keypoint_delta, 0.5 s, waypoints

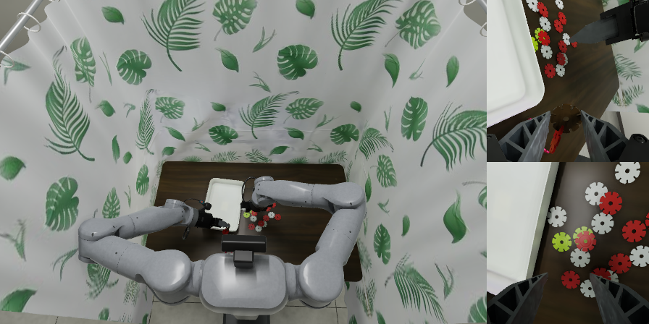R 28 1230 480, -16 99 5, 98 16 12, 41. L -92 1205 398, 80 59 -3, 56 -77 -30, 31. Camera 1320, -1 85 52, 100 1 0

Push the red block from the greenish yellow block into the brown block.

R497529523520507493513498490 L500499501495506499505494503
